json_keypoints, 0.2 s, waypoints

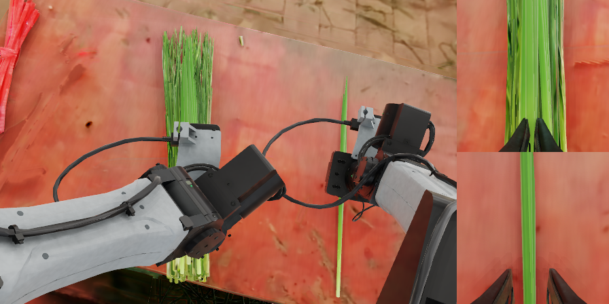R 416 -223 29, 49 1 -87, 3 -100 1, 26. L 302 22 88, 59 15 -79, 23 -97 -2, 7. Camera 4 -9 718, 51 -2 -86, 19 -97 13
{"right": {"points": [357.2, -224.1, 133.5, 415.6, -199.8, 29.0, 416.8, -246.2, 29.2]}, "left": {"points": [231.1, 4.2, 182.9, 304.8, 9.4, 87.4, 298.6, 35.5, 87.9]}}

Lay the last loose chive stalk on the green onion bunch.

{"right": {"points": [357.9, -226.1, 117.9, 415.2, -200.1, 13.2, 417.3, -246.0, 13.0]}, "left": {"points": [231.1, 4.6, 179.0, 304.5, 10.4, 83.5, 298.9, 34.5, 83.8]}}
